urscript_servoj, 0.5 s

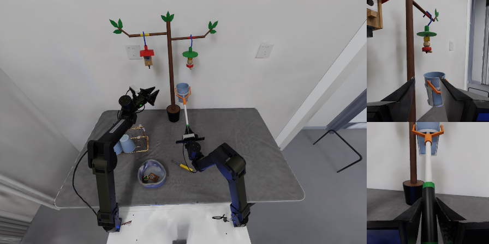R joints 37 114 48 73 31 -5, 459 -80 172, 99 10 4, 10 -99 3, 20. L joints -8 120 104 37 39 -13, 586 110 398, 64 -73 24, -75 -66 2, 39. Camera -125 -22 880, 68 -3 -73, -4 -100 1
servoj([0.6395, 1.9933, 0.8365, 1.2718, 0.5383, -0.0855]) # right
rq_move(201) # right
servoj([-0.1351, 2.0955, 1.8081, 0.6445, 0.6852, -0.2252]) # left
rq_move(151) # left

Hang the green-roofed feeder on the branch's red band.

servoj([0.6153, 1.8070, 0.5279, 1.2785, 0.3059, -0.0277]) # right
rq_move(255) # right
rq_move(148) # left
